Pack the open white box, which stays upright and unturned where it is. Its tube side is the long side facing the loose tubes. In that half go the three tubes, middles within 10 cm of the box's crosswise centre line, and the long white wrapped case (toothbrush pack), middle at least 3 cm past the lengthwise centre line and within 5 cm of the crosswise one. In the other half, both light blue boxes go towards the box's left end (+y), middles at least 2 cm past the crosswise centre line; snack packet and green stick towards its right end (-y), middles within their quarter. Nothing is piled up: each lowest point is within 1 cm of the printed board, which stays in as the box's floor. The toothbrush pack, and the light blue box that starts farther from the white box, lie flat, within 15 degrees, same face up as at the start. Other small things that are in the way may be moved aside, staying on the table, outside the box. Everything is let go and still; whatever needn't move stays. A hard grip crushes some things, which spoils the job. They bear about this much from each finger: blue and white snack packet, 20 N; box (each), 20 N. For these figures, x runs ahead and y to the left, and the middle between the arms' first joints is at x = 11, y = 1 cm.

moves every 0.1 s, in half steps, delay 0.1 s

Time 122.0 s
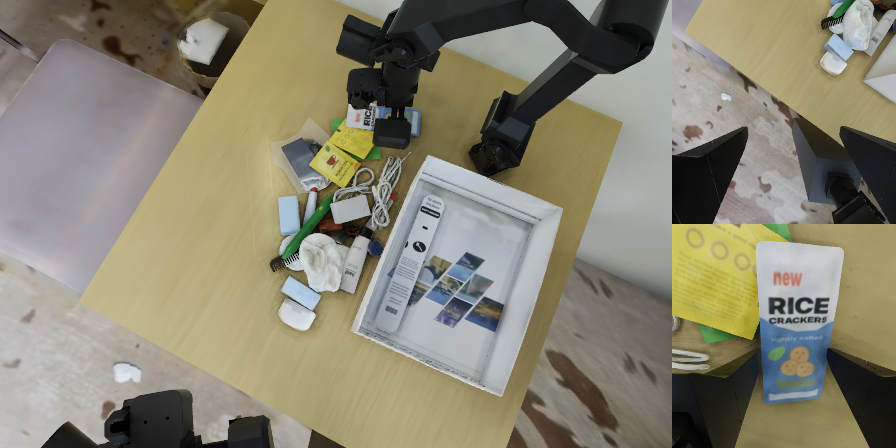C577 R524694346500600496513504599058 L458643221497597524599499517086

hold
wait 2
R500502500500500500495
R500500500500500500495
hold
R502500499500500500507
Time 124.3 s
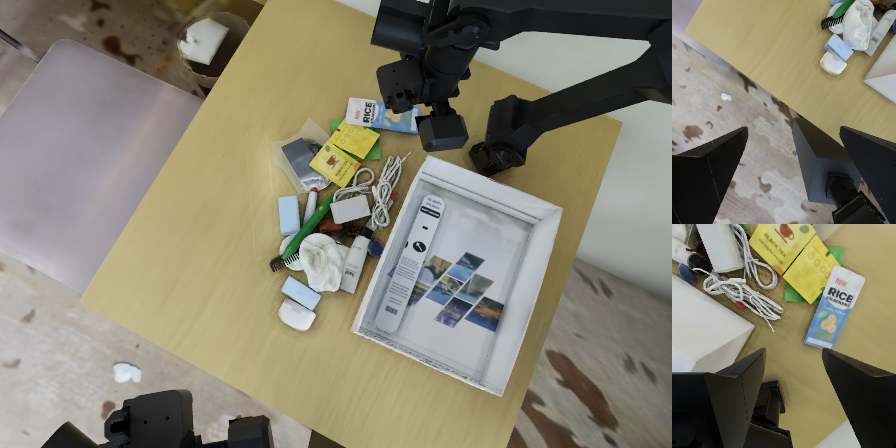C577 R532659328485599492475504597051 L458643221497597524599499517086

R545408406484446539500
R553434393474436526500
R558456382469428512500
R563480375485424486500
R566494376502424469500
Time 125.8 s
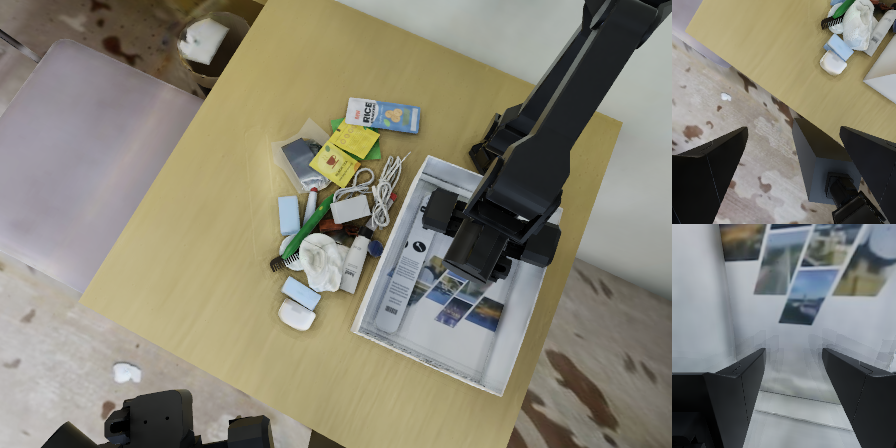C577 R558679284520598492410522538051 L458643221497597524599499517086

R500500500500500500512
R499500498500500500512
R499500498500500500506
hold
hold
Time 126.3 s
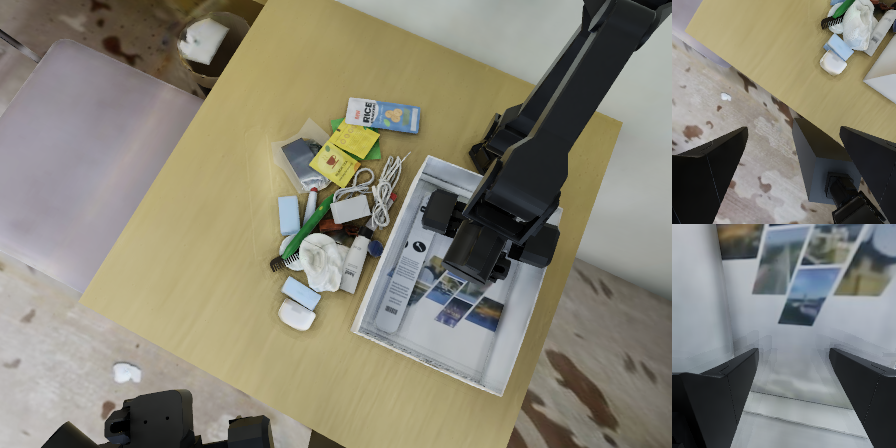C577 R558679284520598492410522538065 L458643221497597524599499517086

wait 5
R498478501
R498456501
R480436502500496503500
R462426505501494504500
R449428508501492504495
R447434509502490503495
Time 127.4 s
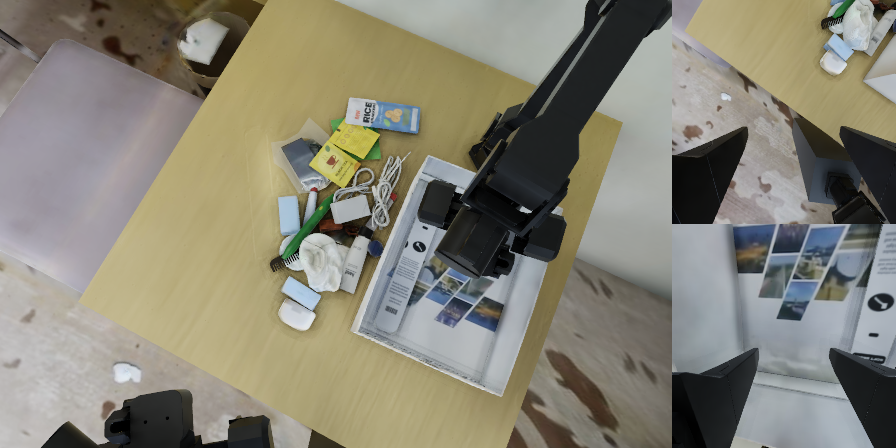C577 R552664285519598493409520536061 L458643221497597524599499517086

R429438512499488508494
R416438514495486516494
R394452520497482520495
R380466525500478520494
R372492531505476514494
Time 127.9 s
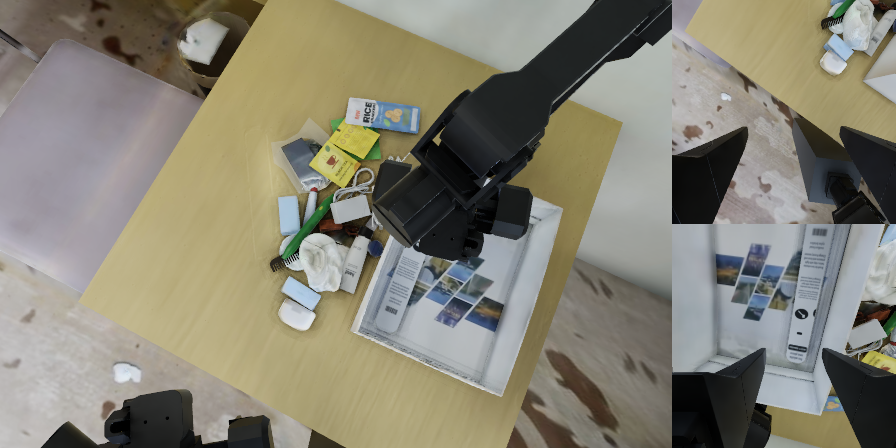C577 R532652288510599492404512524050 L458643221497597524599499517086

R375510531509476509494
R378534529510478503500
R382548528510478500495
R388562526507478503500
R390568525503478508500
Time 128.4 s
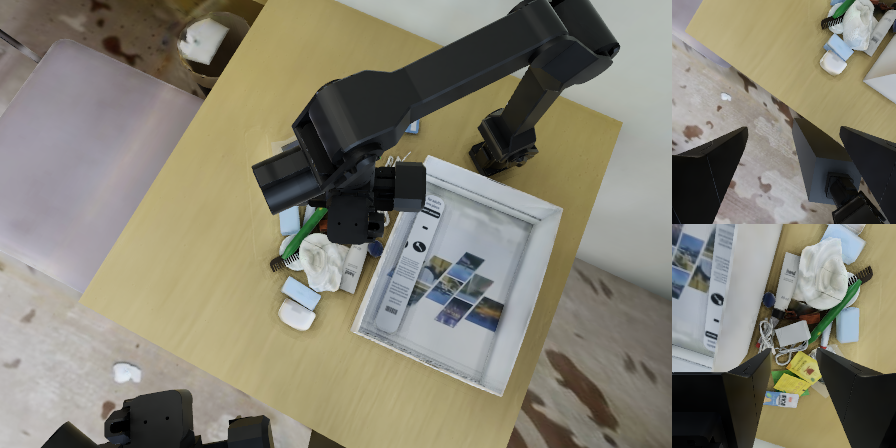C577 R502659295507600499400507505041 L458643221497597524599499517086

R394568525500480510500
R400564523501482509500
R424550518502486506500
R445536513501490504500
R474516504
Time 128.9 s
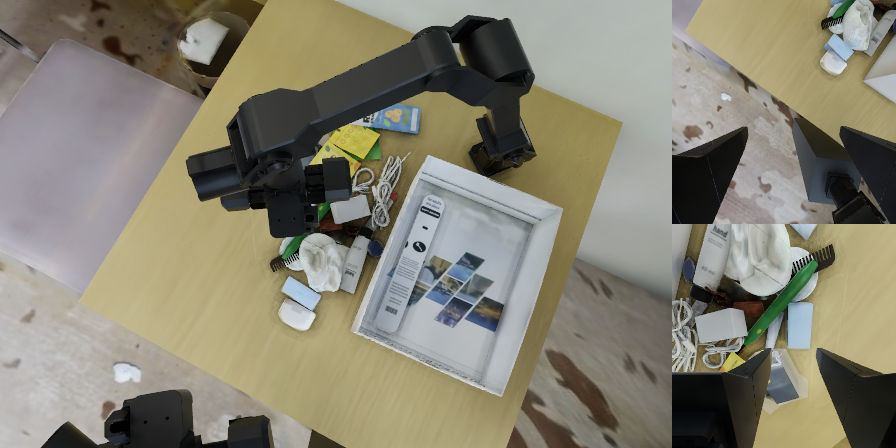C577 R478675301501600500401501489041 L458643221497597524599499517086

R491506501
hold
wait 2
R500518497
R500536497
R500556497
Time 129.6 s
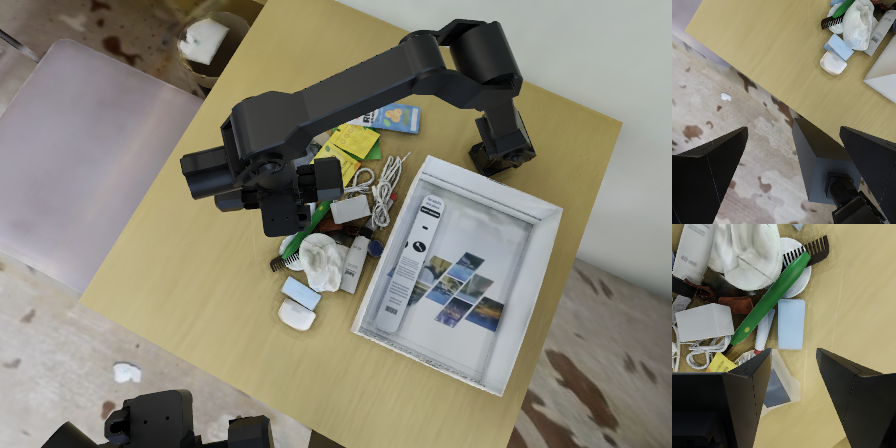C577 R477679301500600500401500488041 L458643221497597524599499517086

R499564498500502497500
R500556500
R500544500
R500534500
R499532498
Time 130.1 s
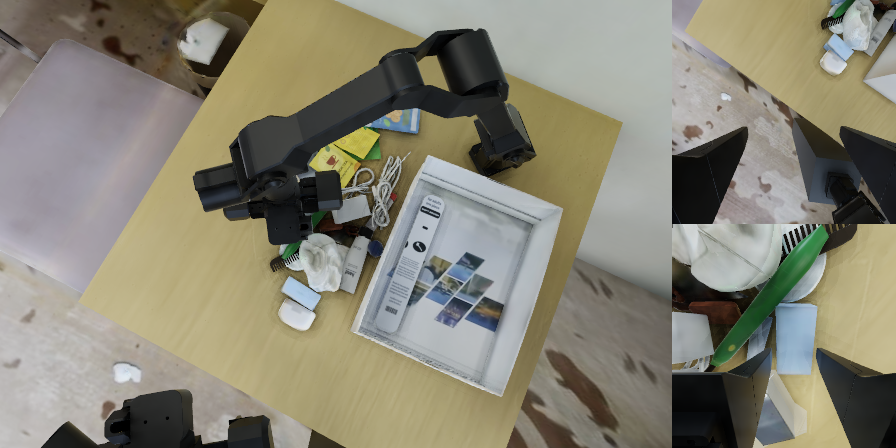C577 R477690301501600500401501489041 L458643221497597524599499517086

R499520498500500500495
R500508500500500500495
R501500502500500500492
R500500500500500500492
R500500500500500500495
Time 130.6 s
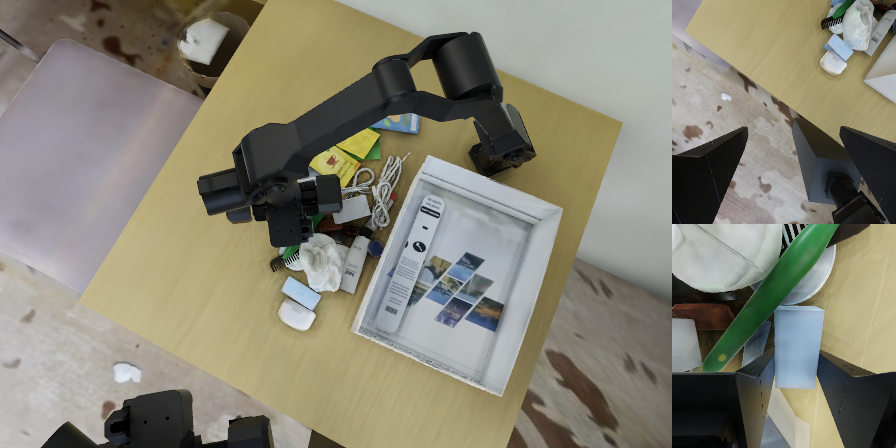C577 R477694301501600500401501489026 L458643221497597524599499517086

R500498500500500500496
hold
hold
R500500500500500500508
hold
hold
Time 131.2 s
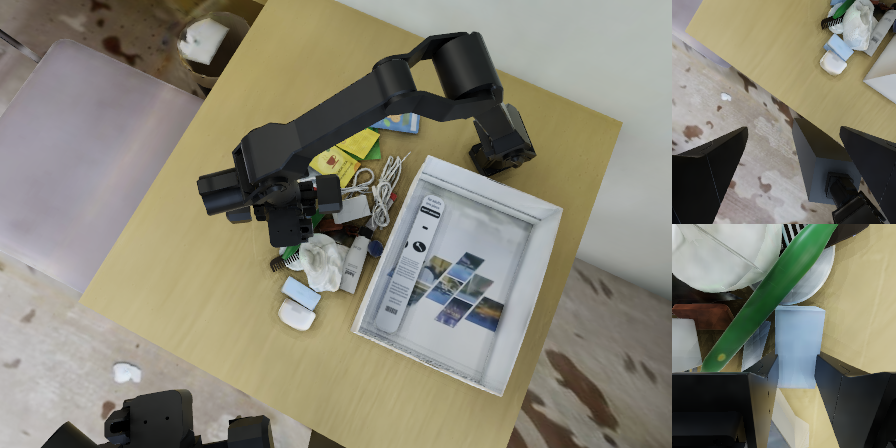C577 R477694301501600500401501489026 L458643221497597524599499517086

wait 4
R500480500
R500458500
R518428487498492504500
R536412474496484505500
R559408455493474507500
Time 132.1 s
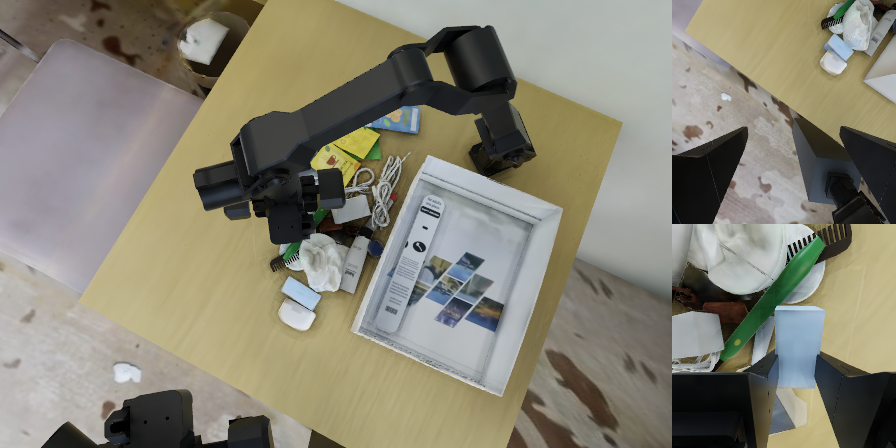C577 R480681299499600499401499484026 L458643221497597524599499517086

R572412443490466507500
R580416440490464507500
R580414440490462507500
R583420437490460507500
R585422433490460507500
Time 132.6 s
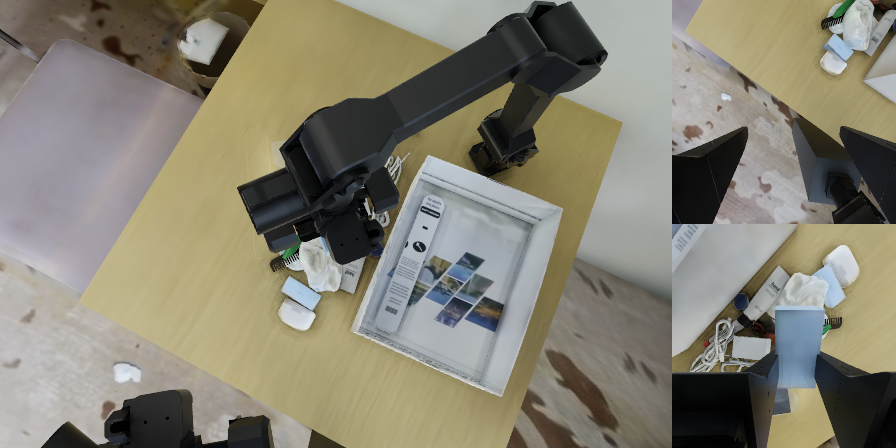C577 R498659284494599489411490455026 L458643221497597524599499517086

R593442428487458507500
R598458424485454506500
R601486422485452503500
R602502419485450503500
R596534418484454502500
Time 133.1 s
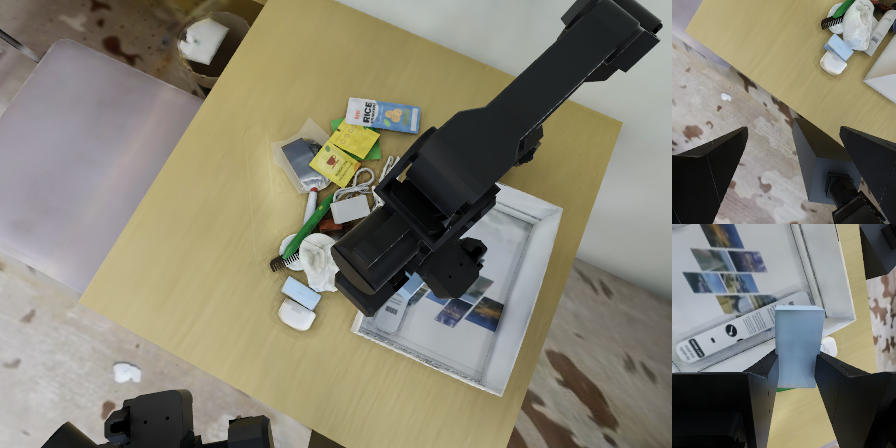C577 R522651265497597475436479426026 L458643221497597524599499517086

R590552420486458501500
R576576428488466501500
R565588433490470500500
R550586449492476499500
R536576461494482499500
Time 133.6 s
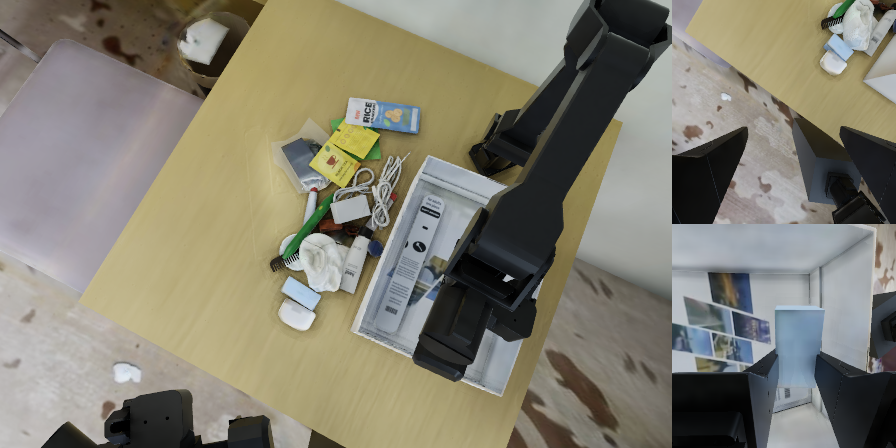C577 R541669248506594465460470413026 L458643221497597524599499517086

R519556482497492500500
R505544494
R500522500
R500510500
R500500500502500499514
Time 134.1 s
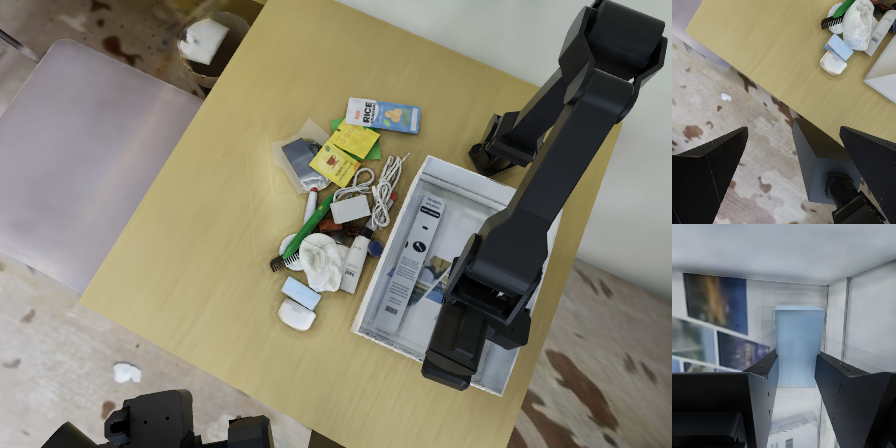C577 R543677246507593464463469413026 L458643221497597524599499517086

R501500502502500499509
hold
R500502500500500500495
hold
hold
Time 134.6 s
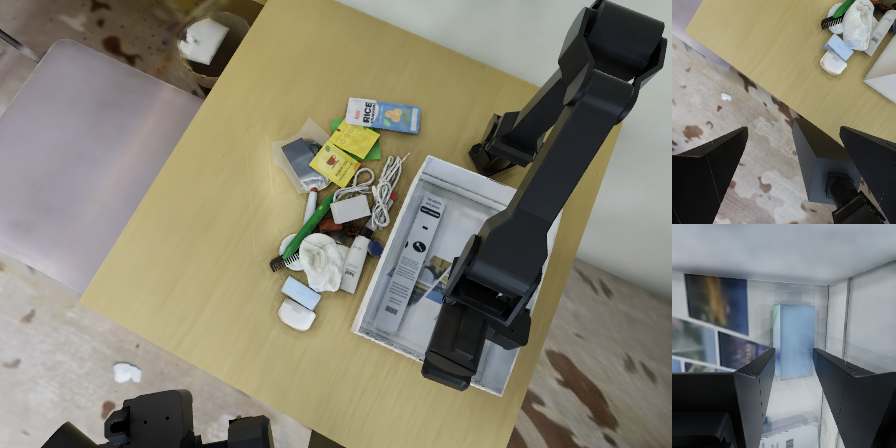C577 R543677246507593465463470412034 L458643221497597524599499517086

hold
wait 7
R501476502
R501454504
R490440547503536498500
R481442590508570494500
